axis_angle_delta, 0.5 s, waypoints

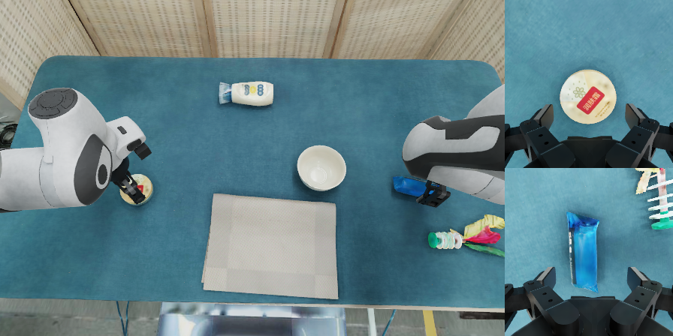R 453 -395 73, -1 0 -100, -97 25 1, 85. L 427 298 55, -1 0 -100, -71 -70 1, 85. Camera 153 -6 775, 42 1 -91, 4 -100 0

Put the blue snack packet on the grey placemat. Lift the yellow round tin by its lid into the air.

right position: 0.3 -0.1 -0.4; rotation: 0.85 -0.37 -0.37 0.1; gripper: 8.4
left position: 0.2 0.0 -0.5; rotation: 0.10 -0.38 0.92 0.2
